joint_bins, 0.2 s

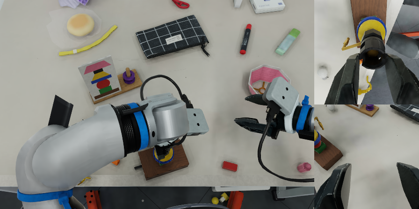R joints -45 -110 41 -16 86 17 43, 274 -193 171, 52 64 -57, 78 -63 0, 59. L joints -135 32 -100 0 -93 73 -33, 231 2 152, 0 1 -100, -99 -10 0, 28. Camera 76 32 671, 43 -7 -90, -15 -99 0

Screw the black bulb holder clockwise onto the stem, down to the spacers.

128 128 128 128 128 128 128 182 129 142 120 98 209 65 72 0
